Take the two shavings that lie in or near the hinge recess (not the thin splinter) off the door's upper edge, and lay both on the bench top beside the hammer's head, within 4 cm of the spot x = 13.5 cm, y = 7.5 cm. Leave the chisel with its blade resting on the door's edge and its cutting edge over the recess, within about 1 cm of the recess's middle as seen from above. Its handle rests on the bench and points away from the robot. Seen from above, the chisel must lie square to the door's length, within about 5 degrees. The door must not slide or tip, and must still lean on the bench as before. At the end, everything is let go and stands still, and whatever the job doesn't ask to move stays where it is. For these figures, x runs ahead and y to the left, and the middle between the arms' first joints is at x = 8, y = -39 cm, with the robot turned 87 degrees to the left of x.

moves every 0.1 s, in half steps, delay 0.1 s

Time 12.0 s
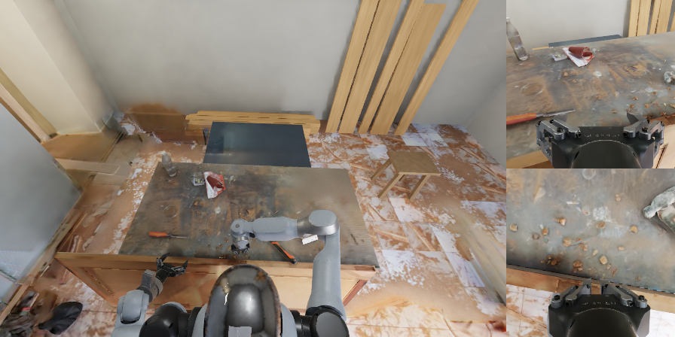C548 R488794361500600501599500513014e575691352 L416766353524555580595502470102e411722202

R499510478
R498508481500498500500e492494503
R499506486e492492503
R499504488
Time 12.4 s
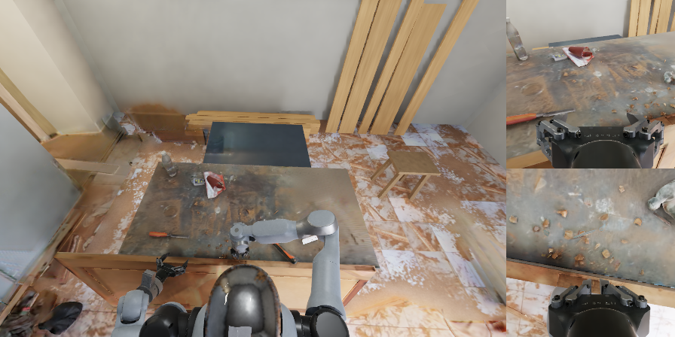C548 R488796357500600501599500514014e575691353 L416766353524555580595502470102e411722202

R497504490500498500500
R497504490
R499504488
R498504491
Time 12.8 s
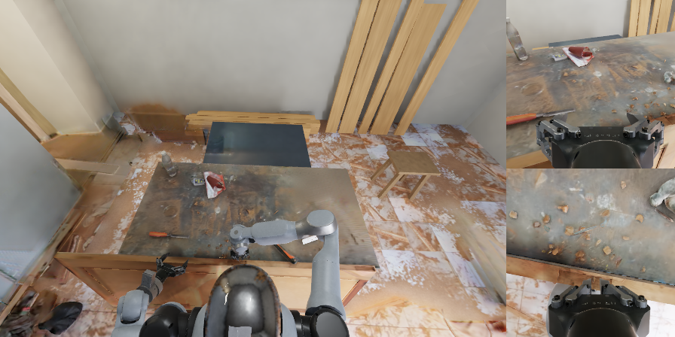C548 R488796355500600501599500515014e574691353 L416766353524555580595502470102e411722202

R498502497
hold
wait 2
R500506500
R499510498
